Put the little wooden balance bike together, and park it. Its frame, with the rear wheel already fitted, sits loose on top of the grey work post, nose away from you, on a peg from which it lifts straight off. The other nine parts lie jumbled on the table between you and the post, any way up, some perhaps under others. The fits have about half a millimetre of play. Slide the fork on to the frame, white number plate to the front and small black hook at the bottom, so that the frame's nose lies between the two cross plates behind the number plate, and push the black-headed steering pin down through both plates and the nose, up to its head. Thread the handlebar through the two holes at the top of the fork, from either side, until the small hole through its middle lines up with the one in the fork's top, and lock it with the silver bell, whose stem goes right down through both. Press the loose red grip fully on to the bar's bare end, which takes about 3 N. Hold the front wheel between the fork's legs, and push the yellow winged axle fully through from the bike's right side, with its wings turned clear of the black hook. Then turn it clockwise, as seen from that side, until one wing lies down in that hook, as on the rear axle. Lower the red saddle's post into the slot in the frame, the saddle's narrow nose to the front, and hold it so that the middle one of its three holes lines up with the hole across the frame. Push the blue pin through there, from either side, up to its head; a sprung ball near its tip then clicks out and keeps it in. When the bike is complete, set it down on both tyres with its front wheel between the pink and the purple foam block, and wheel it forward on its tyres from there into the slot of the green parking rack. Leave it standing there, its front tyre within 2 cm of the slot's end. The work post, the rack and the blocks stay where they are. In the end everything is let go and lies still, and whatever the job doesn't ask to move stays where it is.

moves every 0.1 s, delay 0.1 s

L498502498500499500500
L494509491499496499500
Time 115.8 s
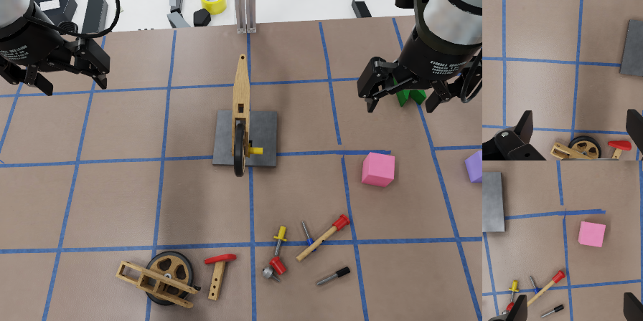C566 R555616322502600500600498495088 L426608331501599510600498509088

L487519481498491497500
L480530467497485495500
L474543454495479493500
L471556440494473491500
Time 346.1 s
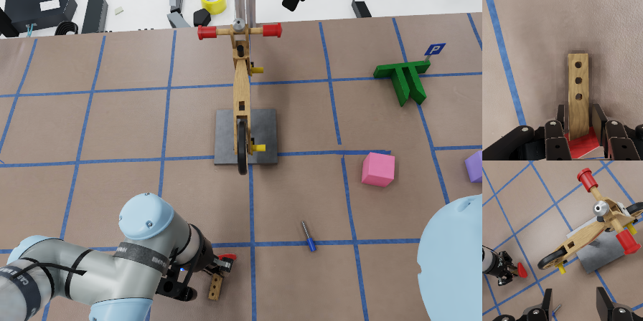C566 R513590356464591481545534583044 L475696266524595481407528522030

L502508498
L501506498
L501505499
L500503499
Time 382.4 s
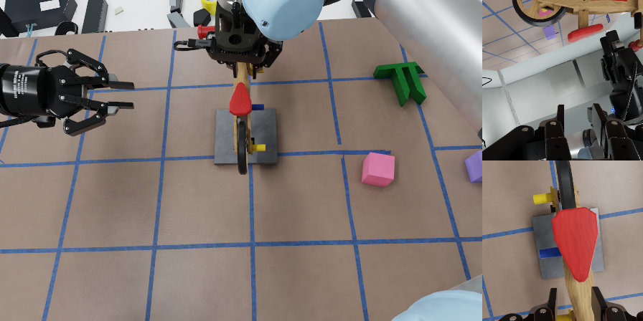C566 R492632356499600503400499507036 L449606327597524508501467594030

R494503503500492498500
R496502502500496499500
R498501501
hold
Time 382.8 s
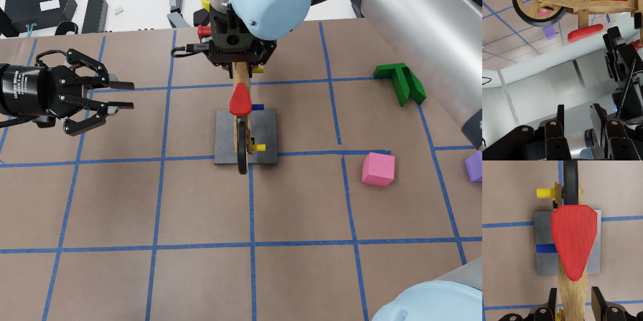C566 R491633357501600503400500500036 L449607327597524508501467594030

hold
hold
hold
hold
R500506500500500500523
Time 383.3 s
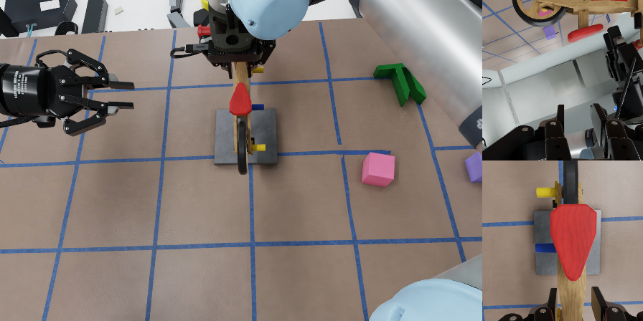C566 R491633357501600503400501500036 L449607327597524508501467594030

R500512500500500500523
R500518501500500500523
R500518500500500500523
R500520500500500500512
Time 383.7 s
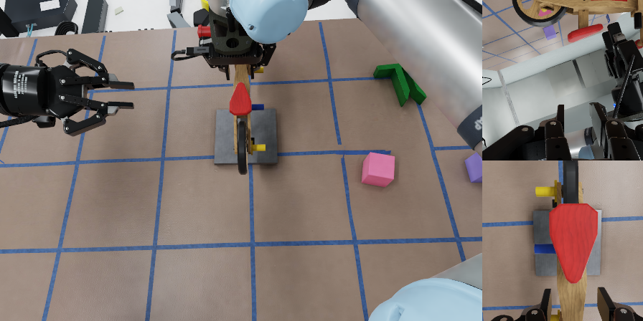C566 R490636357501600503400501500059 L449607327597524508500467594030

R501521500
R501523501
R501519501
R501520501
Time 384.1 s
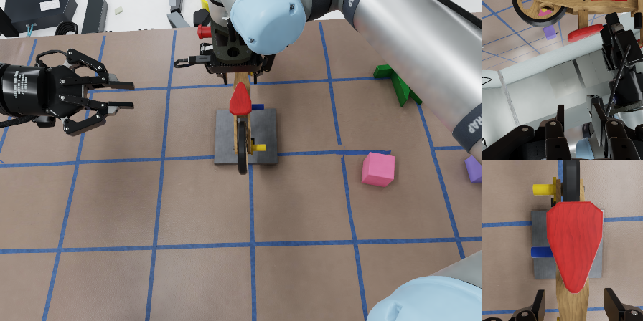C566 R490641357501600503400501500058 L449607327597524508500467594030

R501521501
R501517501
R501515500
R501513500
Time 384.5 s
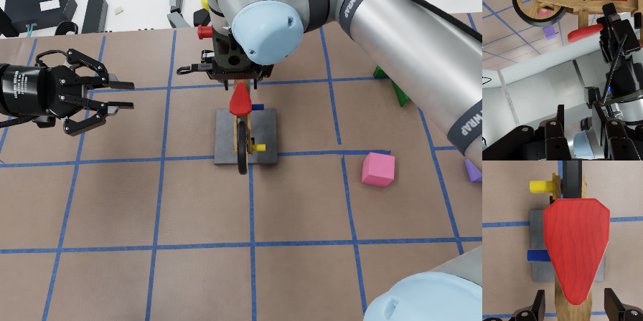C566 R490645357501600503400501500058 L449607327597524508500467594030

R501511500
R501510500
R501507500499500500460
R501505501499500500460
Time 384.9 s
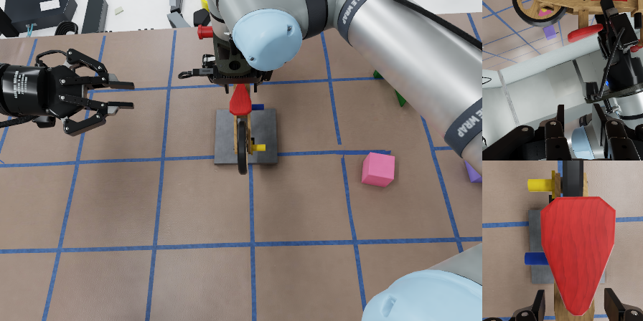C566 R490647357501600503400501500058 L449607327597524508500467594030

R501503501500500500460
hold
R500500500500500500460
R500500500500500501463
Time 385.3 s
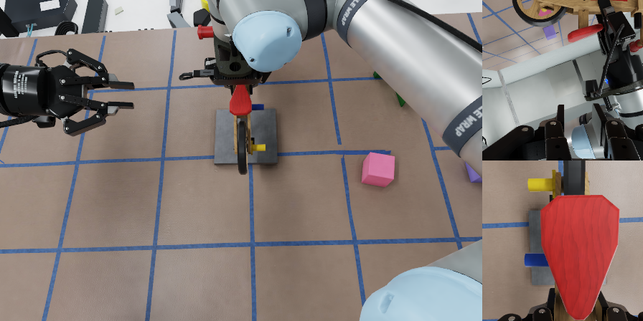C566 R491648357501600502400501500037 L449607327597524508500467594030

R500500500500500501463
R500500500500500501463
hold
hold
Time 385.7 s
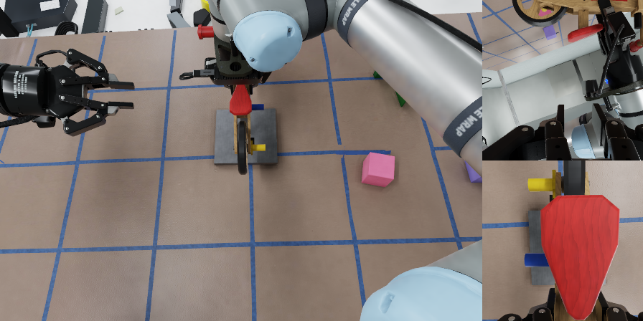C566 R491648357500600502400500500037 L449607327597524508500467594030

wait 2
R500499500
R500497500
R500494500
R500491500
R500487500
R500483501
R500478502
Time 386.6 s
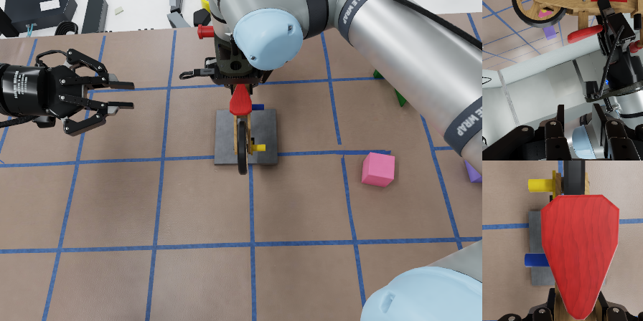C566 R491647357500600501400500500037 L449607327597524508500467594030

R500475501
R500471501
R500468501
R500467501
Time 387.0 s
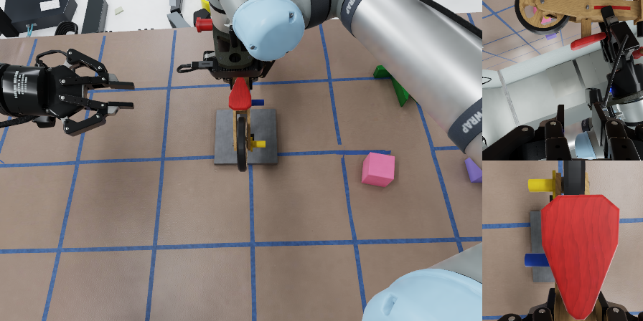C566 R491642357500600502400500500037 L449607327597524508500467594030

R500466501
R500473500
R500480500
R500487500
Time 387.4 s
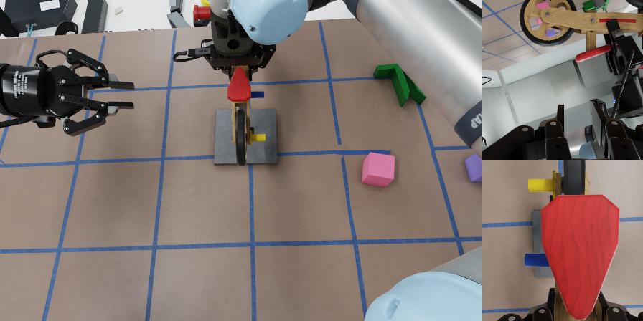C566 R491635358500600502400500500037 L449607327597524508500467594030

R500492500
R500494500
R500495500
R500497500
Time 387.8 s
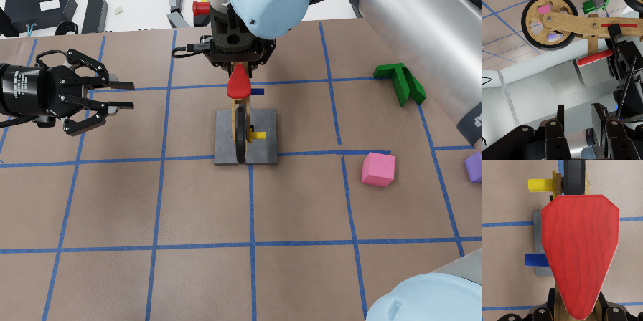C566 R491634358500600502400500500037 L449607327597524508500467594030

hold
hold
hold
hold
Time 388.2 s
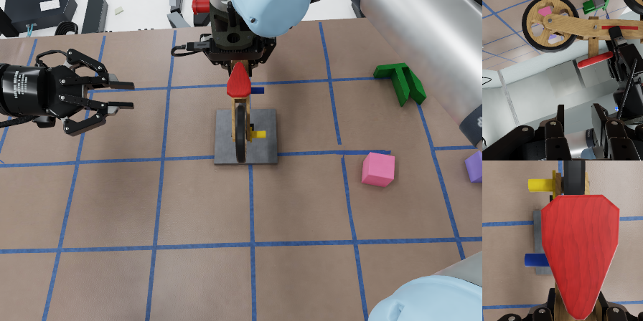C566 R491633358500600502400500500037 L449607327597524508500467594030

hold
R506502501
R522504505
R548506509
R580509512500499500490
R612513511
R641517506500498500490
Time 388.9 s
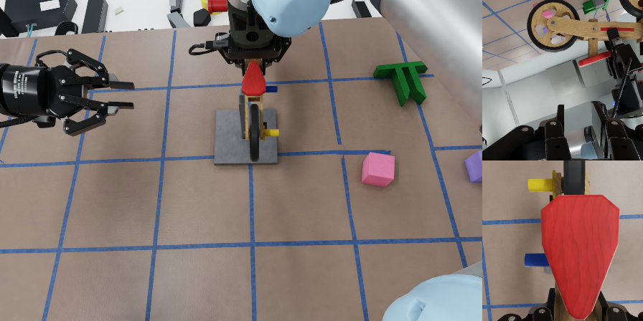C566 R503635360500600502400500499037 L449607327597524508500467594030

R616515502
R631519492500497500490
R644524478500497500490
R617520479
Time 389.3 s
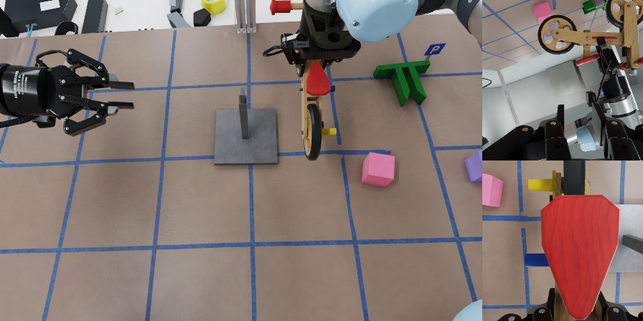C566 R535639360500600502400500497037 L449607327597524508500467594030

R631526464500497500490
R595520470
R610526454
R620533437500497500490
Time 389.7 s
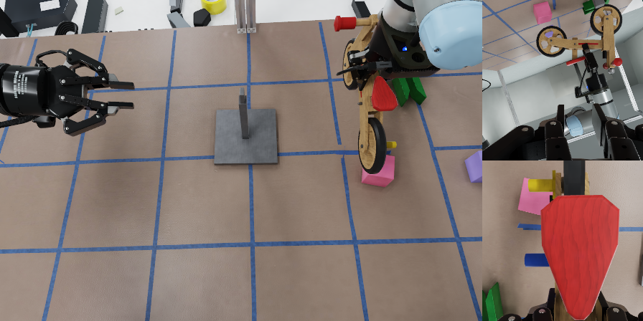C566 R564644353500600502400500495037 L449607327597524508500467594030

R598528445
R602534430
R598539418501497500490
R575532432
